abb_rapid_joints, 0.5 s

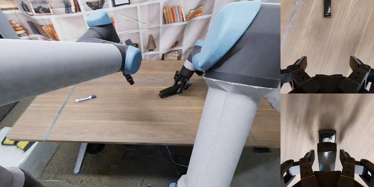R joints -194 -56 92 -116 -75 56, 641 -203 43, -10 29 -95, -94 -33 0, 50. L joints -205 -83 109 -128 -102 43, 535 85 215, 11 -29 -95, -94 -34 0, 85. Camera 28 17 633, 69 2 -73, 2 -100 -1
T_ROB_R: MoveAbsJ [-193.9,-56.1,92.0,-115.9,-75.0,55.5], vmax, fine, tool0;
T_ROB_R: g_MoveTo 50.5;
T_ROB_L: MoveAbsJ [-205.3,-83.4,108.6,-128.1,-102.3,43.3], vmax, fine, tool0;
T_ROB_L: g_MoveTo 84.8;

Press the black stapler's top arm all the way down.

T_ROB_R: MoveAbsJ [-194.7,-58.9,88.9,-110.0,-75.7,54.8], vmax, fine, tool0;
T_ROB_R: g_MoveTo 48.4;
T_ROB_L: g_MoveTo 85.0;
